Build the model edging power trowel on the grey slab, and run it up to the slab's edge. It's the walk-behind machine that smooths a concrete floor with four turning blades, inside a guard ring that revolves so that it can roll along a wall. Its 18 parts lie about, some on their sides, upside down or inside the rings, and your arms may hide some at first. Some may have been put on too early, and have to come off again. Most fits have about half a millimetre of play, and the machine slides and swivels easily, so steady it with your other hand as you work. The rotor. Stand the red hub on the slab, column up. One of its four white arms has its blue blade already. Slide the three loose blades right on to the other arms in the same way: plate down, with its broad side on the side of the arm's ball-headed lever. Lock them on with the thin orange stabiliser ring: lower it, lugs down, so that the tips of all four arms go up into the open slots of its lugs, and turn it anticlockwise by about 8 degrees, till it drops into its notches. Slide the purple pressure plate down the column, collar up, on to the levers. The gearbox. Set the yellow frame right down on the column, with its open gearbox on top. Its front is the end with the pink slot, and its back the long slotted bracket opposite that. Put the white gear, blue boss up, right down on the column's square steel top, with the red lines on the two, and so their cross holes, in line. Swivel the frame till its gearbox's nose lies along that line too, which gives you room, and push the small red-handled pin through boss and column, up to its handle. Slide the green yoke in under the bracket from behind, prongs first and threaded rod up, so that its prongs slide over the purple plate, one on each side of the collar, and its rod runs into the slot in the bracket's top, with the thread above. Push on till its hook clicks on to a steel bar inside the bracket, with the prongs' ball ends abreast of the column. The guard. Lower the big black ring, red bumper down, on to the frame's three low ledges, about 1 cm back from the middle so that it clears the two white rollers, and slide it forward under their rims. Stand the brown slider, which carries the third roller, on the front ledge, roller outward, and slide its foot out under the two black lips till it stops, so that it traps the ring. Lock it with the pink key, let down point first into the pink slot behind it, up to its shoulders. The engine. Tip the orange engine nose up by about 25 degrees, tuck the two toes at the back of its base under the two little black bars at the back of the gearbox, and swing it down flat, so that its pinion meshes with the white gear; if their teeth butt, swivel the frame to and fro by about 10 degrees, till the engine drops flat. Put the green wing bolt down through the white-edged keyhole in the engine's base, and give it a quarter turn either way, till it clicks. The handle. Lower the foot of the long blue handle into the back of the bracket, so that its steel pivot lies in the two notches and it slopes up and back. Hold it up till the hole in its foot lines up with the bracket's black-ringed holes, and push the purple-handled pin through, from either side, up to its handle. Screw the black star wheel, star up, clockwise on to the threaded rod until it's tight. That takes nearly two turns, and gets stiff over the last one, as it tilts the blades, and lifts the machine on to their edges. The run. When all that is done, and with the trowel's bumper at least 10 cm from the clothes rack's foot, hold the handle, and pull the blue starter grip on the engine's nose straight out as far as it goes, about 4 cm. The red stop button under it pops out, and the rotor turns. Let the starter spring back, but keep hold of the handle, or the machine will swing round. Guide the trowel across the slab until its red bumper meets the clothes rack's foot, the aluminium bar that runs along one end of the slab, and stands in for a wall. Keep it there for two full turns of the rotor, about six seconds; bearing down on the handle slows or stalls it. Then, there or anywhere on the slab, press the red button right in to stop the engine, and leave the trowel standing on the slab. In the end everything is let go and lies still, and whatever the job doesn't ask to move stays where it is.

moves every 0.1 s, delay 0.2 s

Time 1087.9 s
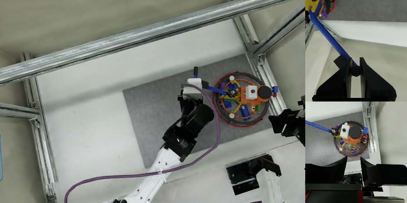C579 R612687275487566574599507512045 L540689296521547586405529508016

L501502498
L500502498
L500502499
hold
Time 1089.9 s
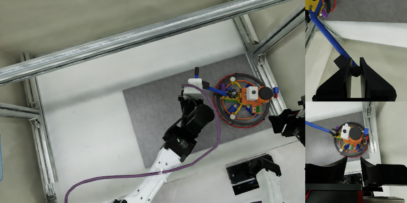C579 R612687275487566574599507512045 L540689296522547585405530509016

L499502499
L499502499
L499502499
L499502499
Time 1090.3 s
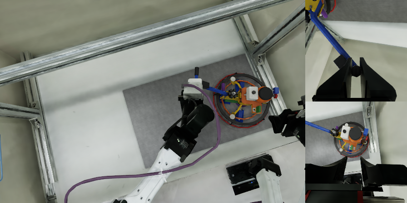C579 R612687275487566574599507512045 L540689296522547585405529509016

L499503499
L499503499
L499503499
L499503499
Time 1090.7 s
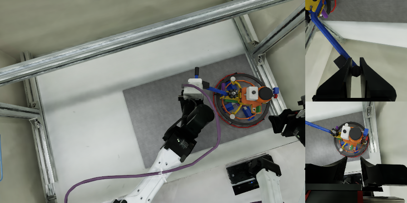C579 R612687275487566574599507512045 L540689296522547585405530509016

L499502499
L499502500
hold
hold
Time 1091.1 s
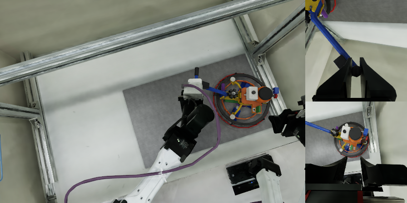C579 R612687275487566574599507512045 L540690296522548585405529509016

hold
hold
hold
hold
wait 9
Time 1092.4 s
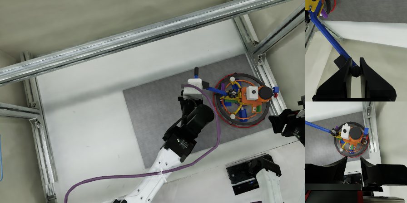C579 R612687275487566574599507512045 L540690296522548585405529508016

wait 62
L492499500
L484499500500501500490
L473500500500502500490
L462498501500503500490
L455493506501504501490
L449489510503504503490
